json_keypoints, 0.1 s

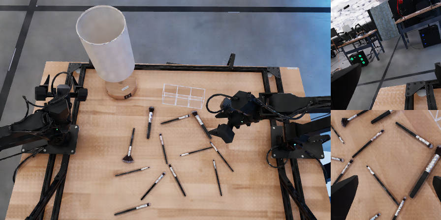R 24 -148 162, 5 65 -76, 87 -40 -29, 80. L 189 437 192, 97 23 -1, 20 -90 -39, 80. Camera -326 35 1025, 42 0 -91, 2 -100 1
{"right": {"points": [17.8, -225.8, 252.6, -19.1, -127.4, 176.2, 67.6, -167.7, 147.6]}, "left": {"points": [71.6, 409.9, 193.1, 198.6, 392.1, 172.2, 178.4, 481.7, 211.3]}}

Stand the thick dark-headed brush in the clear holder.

{"right": {"points": [37.2, -188.5, 243.7, 10.5, -100.0, 152.3, 88.7, -157.2, 128.6]}}
